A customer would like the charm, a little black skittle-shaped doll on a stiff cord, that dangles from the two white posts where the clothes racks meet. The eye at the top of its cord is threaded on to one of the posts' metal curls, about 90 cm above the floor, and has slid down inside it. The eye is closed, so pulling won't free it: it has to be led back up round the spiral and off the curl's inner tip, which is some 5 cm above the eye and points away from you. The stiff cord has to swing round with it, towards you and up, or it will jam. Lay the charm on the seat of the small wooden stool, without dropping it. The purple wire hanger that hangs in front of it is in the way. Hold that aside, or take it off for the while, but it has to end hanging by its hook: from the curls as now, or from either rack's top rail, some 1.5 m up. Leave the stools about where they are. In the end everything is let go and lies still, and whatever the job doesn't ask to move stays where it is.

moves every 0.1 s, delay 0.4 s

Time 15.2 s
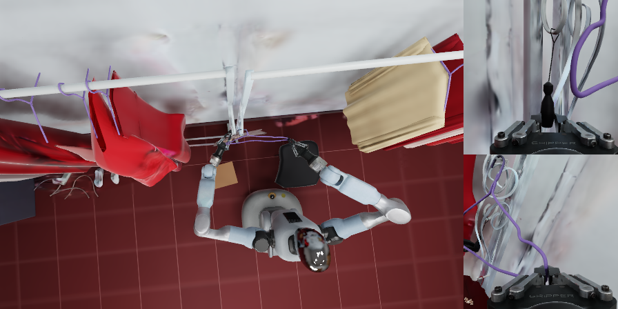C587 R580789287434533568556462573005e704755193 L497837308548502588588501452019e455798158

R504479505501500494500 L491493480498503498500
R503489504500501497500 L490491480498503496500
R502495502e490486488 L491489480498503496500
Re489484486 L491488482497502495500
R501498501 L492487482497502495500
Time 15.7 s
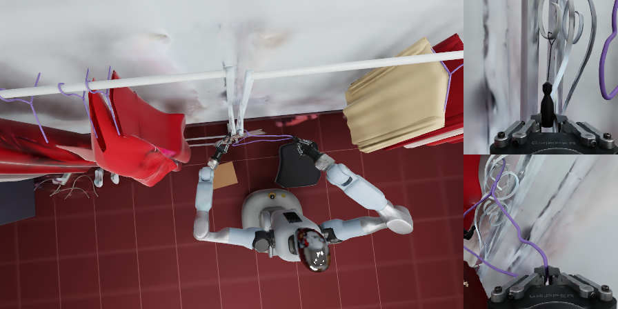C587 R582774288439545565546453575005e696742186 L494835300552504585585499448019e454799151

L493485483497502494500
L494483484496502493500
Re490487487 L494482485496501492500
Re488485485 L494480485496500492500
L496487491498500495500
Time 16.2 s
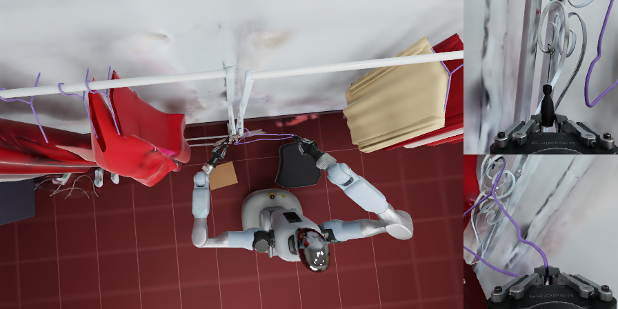C587 R582773288440546566546453575005e692737182 L491830291557504582582489444019e453801141

L498493498
L499499500
hold
hold
hold
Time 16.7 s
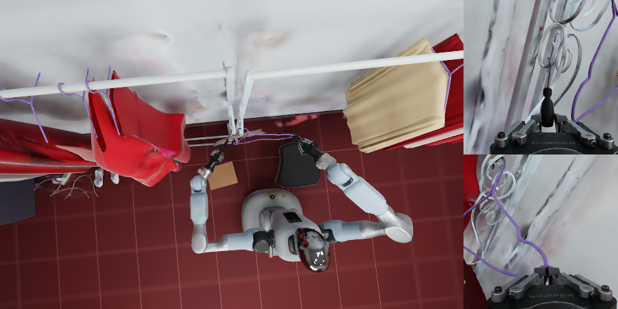C587 R583773289440546566546453575005e690734179 L489824285559503581579477444019e453803134

hold
hold
hold
L498492495497499496500
L497484490494499491500
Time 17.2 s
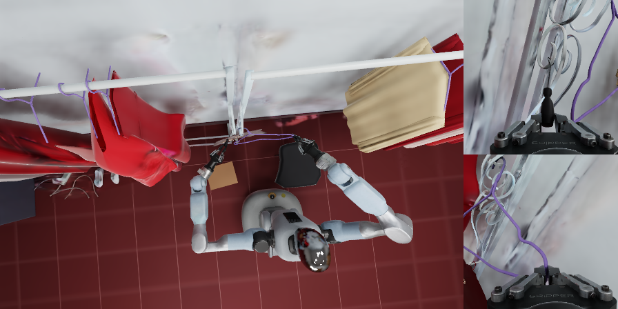C587 R583773289440546566546453575005e690734179 L489824285559503581579477443019e453803133

L497478489494498490500
L497477491494498490500
L499475492494497490500
L498475493494496490500
L499474494494496490500
L499475496493496490500
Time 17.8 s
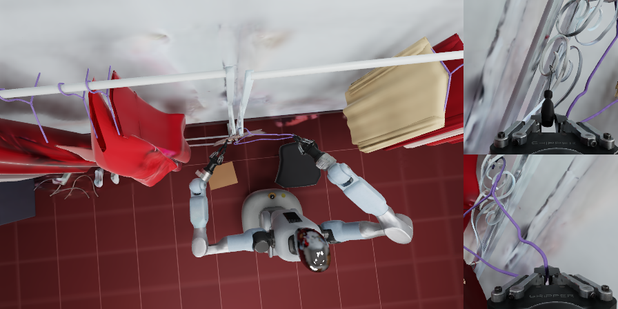C587 R583773289440546566546453575005e690734179 L487818282557504582576461448019e454805127

L499474498492494490500
L499474498492493491500
L500474499492492491500
L501475500491491491500
L503476501490490492500
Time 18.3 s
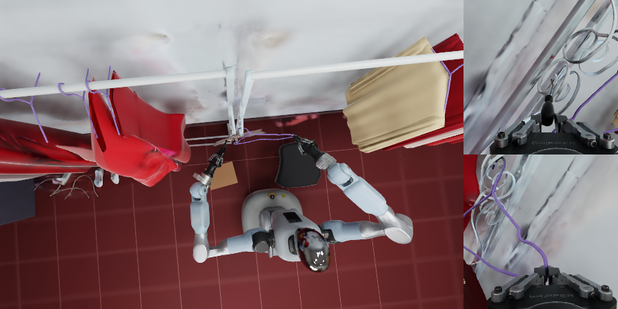C587 R583773289440546566546453575005e690734179 L485807280550506586570439463019e455809121

L504476501490489492500
L505478502491488493500
L507480503492487494500
L507482504494486494500
L507484504496485494500
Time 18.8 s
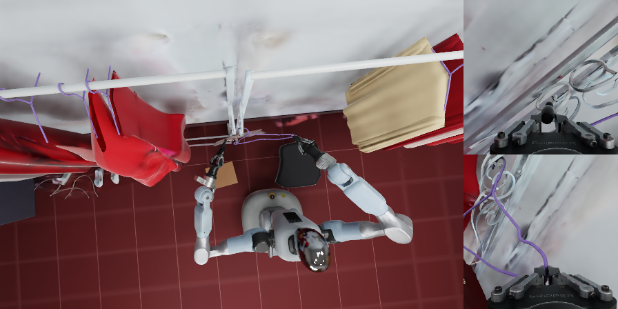C587 R583773289440546566546453575005e690734179 L484797280535516592562422490019e455810121

L506489505497488496500
L508491506498493498500
L504494506499497499500
L502496505
L499498504
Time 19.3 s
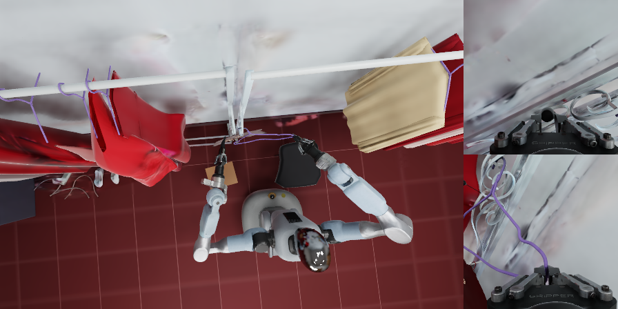C587 R583773289440546566546453575005e690734179 L484791282514524596552416513019e454807126

L500499502
hold
hold
hold
L499499498
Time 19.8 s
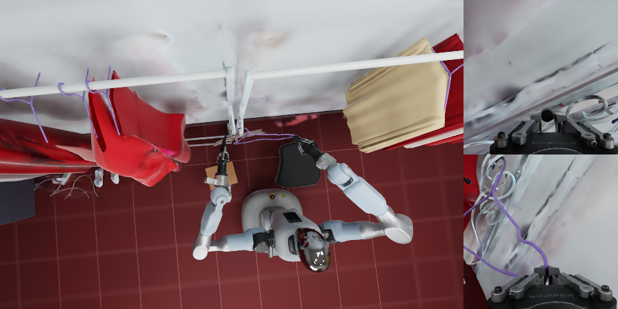C587 R583773289440546566546453575005e690734179 L485789284510525596550415517019e453804130

L498499495500501501500
L494499486499501503500
Re493493492 L491499479499502505500
R499506499500500502500e496495493 L490502469499503508500
R500511499501501504500 L489507461498504510500
R499523497501500507500 L490512454498505512500
R497531495501500509500 L490517450498505513500
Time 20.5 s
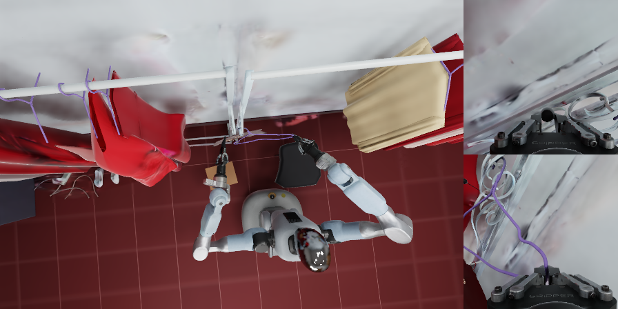C587 R582773288440546565546453575005e690734179 L483789279511526596554418516019e454808126

R495535494501500509500 L492527453498506514500
R493535493500500509500 L494534458498506514500
R492534494500500510500 L497547464497505512500
R491534495500500510500 L499555470496505512500
R490535496500500510500 L502564474496506512500e530481446
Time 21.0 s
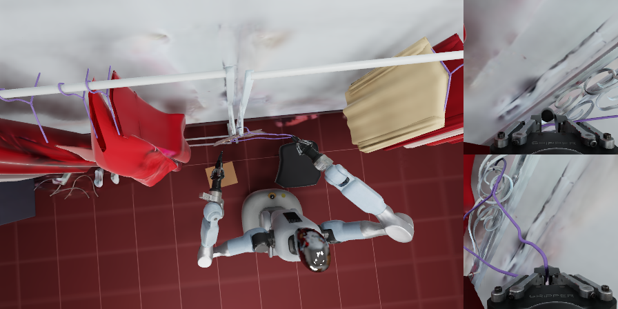C587 R581781288436534569554456572005e693737181 L478798257514533593573433513019e461820108

R490533496500501510500 L501569474495505512500
R490532497500501510500 L501571474494505511500
R488530497500500509500e494518529 L503568476495506511500e525486469
R489527498500500508500e494517527 L502568477496505511500e520474472
R490521498500500507500 L502571477495505511500
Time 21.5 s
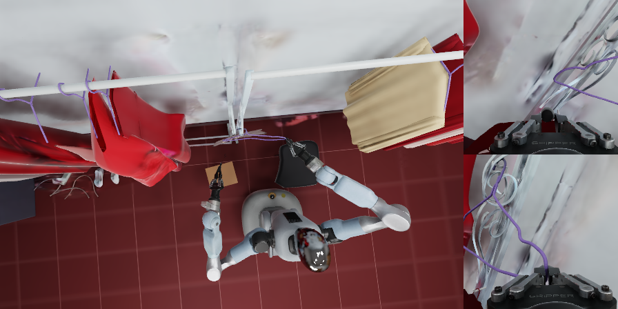C587 R575796288432518571562465570005e695744191 L476825242513541590588453508019e474824086

R490519500501500506500 L503572479495506511500
R491517502502500506500 L501571482495505511500e499477496
R493515503502500504500 L499571483495505510500e492479503
R496511504502500503500 L500573483495506511500
R499506503 L497571485496504511500
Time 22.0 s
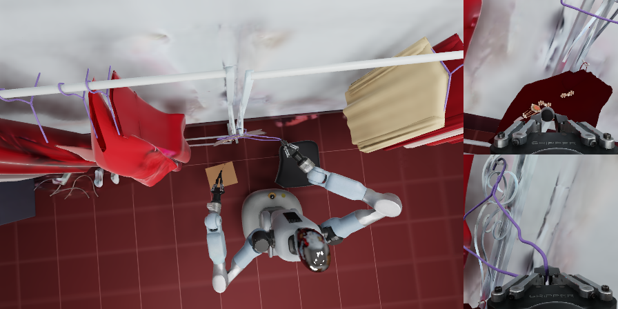C587 R570806288430506571568472568005e691751203 L477858232513548587597476499019e483817075

R500504501 L498569487496504509500
L499564490497503507500
Re503504501 L498560492497502505500
Re503505501 L500552493498501502500
L498544495
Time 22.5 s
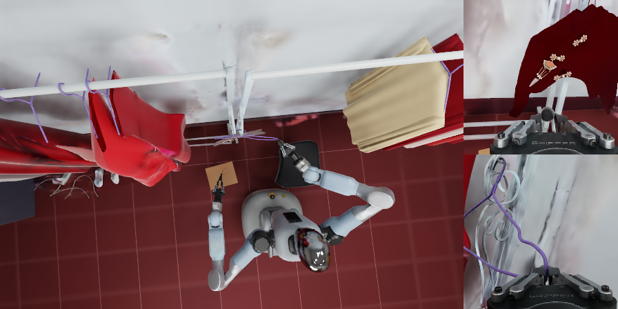C587 R567810289430500571569473568005e688755209 L476889226510555583600495492019e479812078

L498537495
L498533494
L499528493
L498527492
L498526492
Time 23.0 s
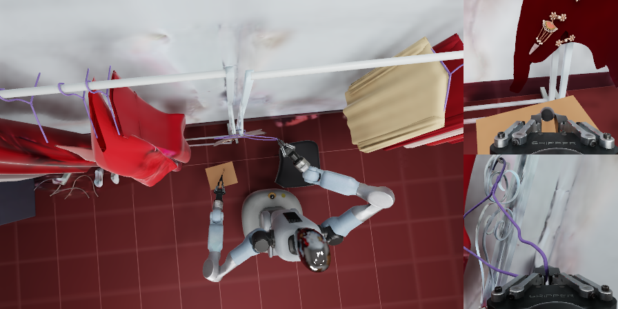C587 R567811289430500571569473568005e688756210 L476915223509557582599500489019e471817087

L498524493
L498521494
L498518494
L499513496
L499509497
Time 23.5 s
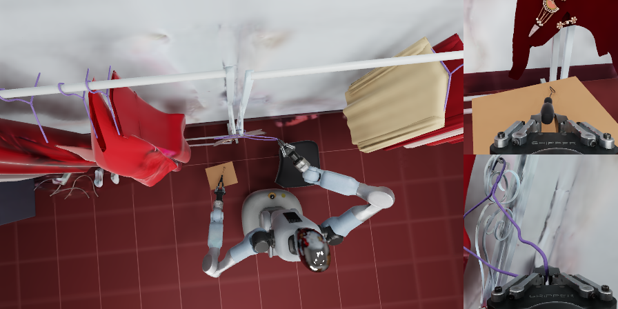C587 R567811289430500571569473568005e688756210 L476929220509557582599500489019e470823091

L500504498
L500502499e504504497
hold
hold
hold
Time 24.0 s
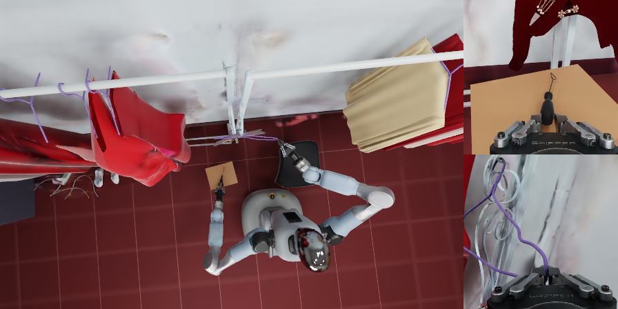C587 R567811289430500571569473568005e688756210 L476934218508557581599500489019e471827091

hold
L499502499
L499505499
L499505499
L500505499
L500506499
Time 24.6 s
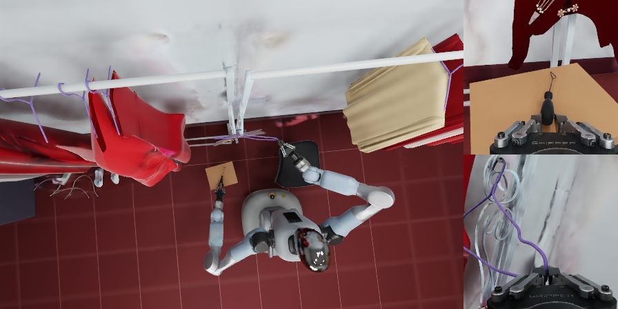C587 R567811289430500571569473568005e688756210 L476935218508557581599501489019e472828091

L501505498
L501505498
L501506499
L501505499
L501505499
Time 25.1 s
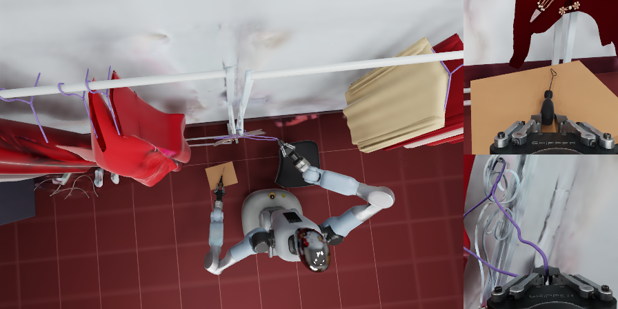C587 R567811289430500571569473568005e688756210 L475937218508557582599501490019e472830091

L501506499
L501506498
L500500500500500500500
L500500500
hold
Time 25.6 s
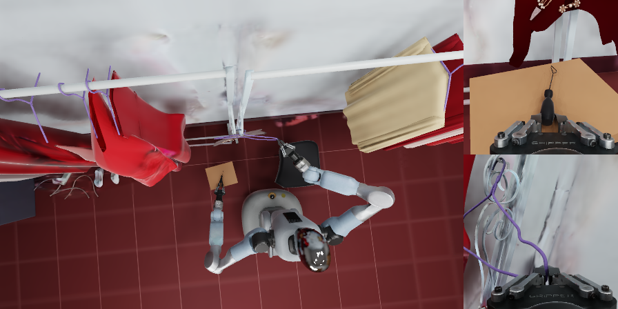C587 R567811289430500571569473568005e688756210 L475938219508557582599501489019e472831091

hold
R500500500500500500533 L500500499500500500523
R500500500500500500533 L500500499500500500523
R504500497500500500525 L500496498500500500517
R507500493500500500507 L500493497500500500505
R512501486 L500483492
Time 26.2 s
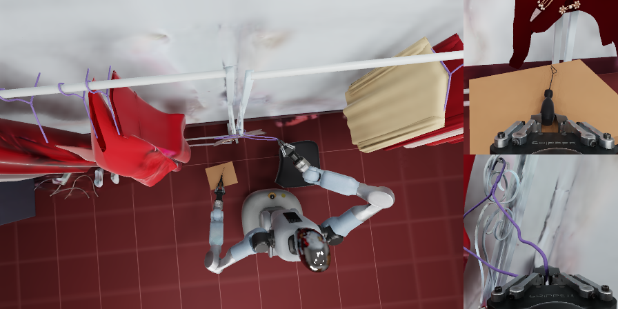C587 R567811289430500571569473568009e689756209 L475938219508557582599501489021e473832091

R516501481 L500474487
R521502477 L500465483
R523502474 L500460480
R526502471e535512473 L500459479
R527501469e538517469 L500459478
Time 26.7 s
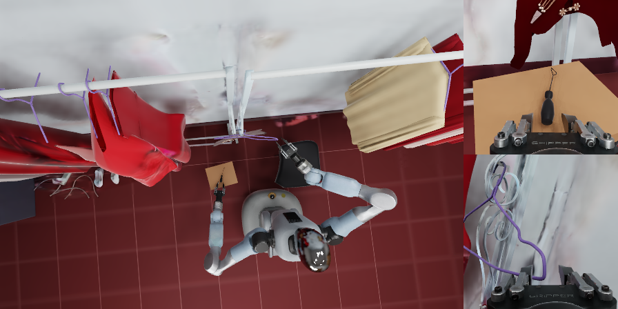C587 R571810286430500571569473567037e693756206 L475934216508557582599501490041e473826089

R520501474 L500468483e520477477
R513501480 L500478489e516485484
R506501490 L500488496
R502502496 L501495499
R499501499
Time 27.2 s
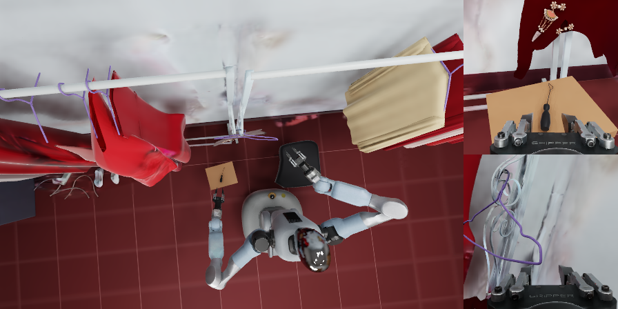C587 R584810273430500572569473567037e707761194 L474915206508557582599501490041e477810079

R499501499
hold
hold
hold
hold
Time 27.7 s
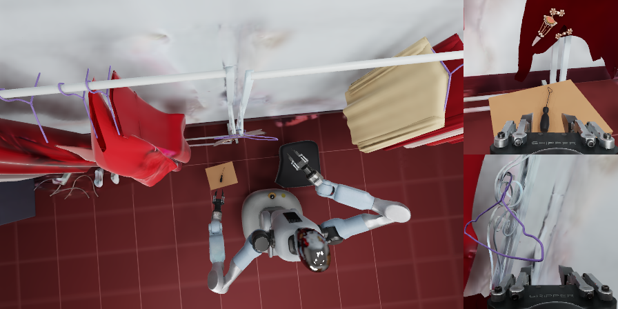C587 R586810269430500572569474567037e711762190 L474911204508557582599501490041e481807075

hold
hold
hold
hold
hold
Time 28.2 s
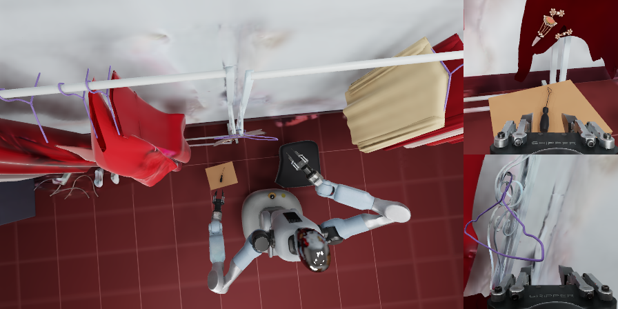C587 R586810269430500571569473567037e711762190 L474911204508557582599501490041e481806075

hold
hold
hold
hold
hold
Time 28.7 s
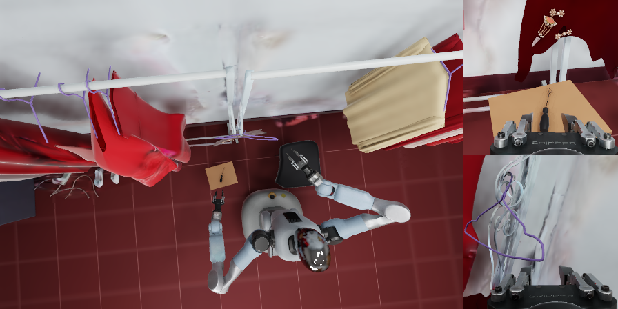C587 R586810269430500571569473567037e711762190 L474911204508557582599501489041e481806075

done
